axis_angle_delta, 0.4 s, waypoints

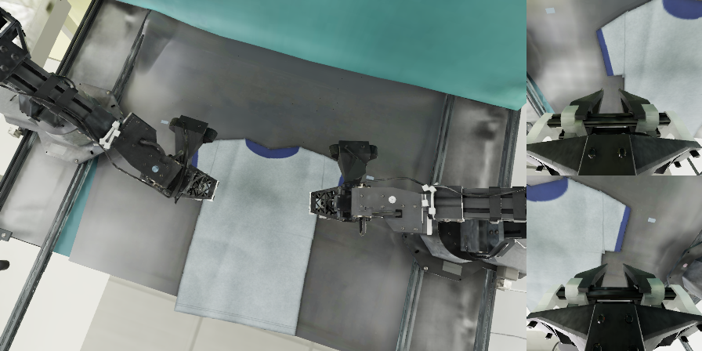R -22 -202 77, 11 -4 -99, 24 -97 6, 31. L -75 148 76, 9 9 -99, 1 -100 -9, 31. Camera -167 -59 804, 22 6 -97, 29 -96 1

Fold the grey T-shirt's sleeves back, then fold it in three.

right position: 4.4 -0.8 -1.6; rotation: -0.12 0.27 -0.96 14.4; gripper: 3.2
left position: 5.0 2.0 -1.7; rotation: 0.06 0.28 0.96 14.1; gripper: 3.2
